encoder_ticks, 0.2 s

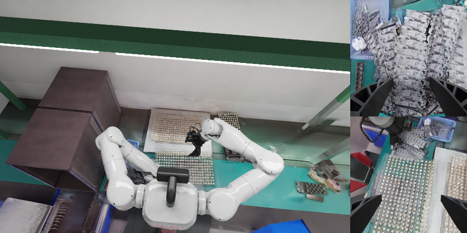R joints 15 -35 -19 -110 44 28 62, 346 -81 327, -12 46 -88, 97 25 0, 89. L joints -1 -61 55 -126 -141 -18 73, 240 221 88, 23 38 -90, -6 -92 -40, 64. Camera -166 -7 1457, 54 2 -84, 9 -100 3
2223,1654,1832,798,2553,2367,2754,89,2041,1352,2679,618,446,1840,2876,64

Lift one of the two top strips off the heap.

2223,1654,1832,798,2553,2367,2754,89,2033,1347,2694,621,435,1833,2859,64
